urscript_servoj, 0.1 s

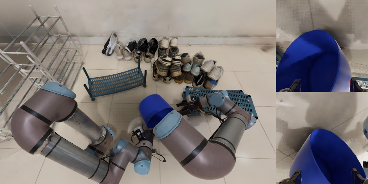R joints 35 -113 136 -69 -58 -120, 288 -254 173, 10 79 -61, -81 42 41, 88. L joints -30 -106 144 -105 -33 -131, 195 -57 160, 83 -24 -50, 14 96 -24, 88. Camera -96 24 1000, 56 -2 -83, -7 -100 -2
servoj([0.6085, -1.9644, 2.3652, -1.1979, -1.0194, -2.0857]) # right
rq_move(0) # right
servoj([-0.5271, -1.8542, 2.5121, -1.8383, -0.5767, -2.2938]) # left
rq_move(0) # left

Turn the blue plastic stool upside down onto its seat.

servoj([0.6097, -1.9599, 2.3683, -1.2056, -1.0181, -2.0833]) # right
servoj([-0.5225, -1.8490, 2.5176, -1.8533, -0.5747, -2.2870]) # left
